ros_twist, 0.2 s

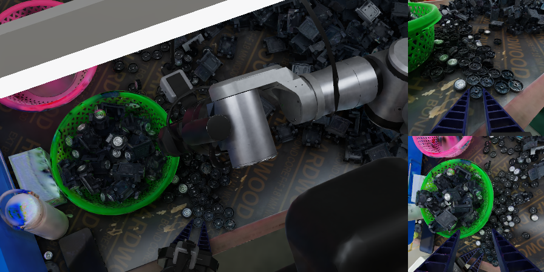R 384 73 209, 37 28 -88, 14 -96 -25, 54. L 242 94 10, 75 -56 -35, -60 -80 0, 23. Camera 100 142 1211, 25 -11 -96, -41 -91 0

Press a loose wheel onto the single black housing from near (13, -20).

right_twist: {linear: {x: -0.021, y: -0.142, z: -0.035}, angular: {x: -0.04, y: 0.22, z: -0.43}}
right_gripper: {position: 0.054}
left_twist: {linear: {x: 0.000, y: 0.000, z: 0.000}, angular: {x: 0.00, y: 0.00, z: 0.00}}
left_gripper: {position: 0.004}
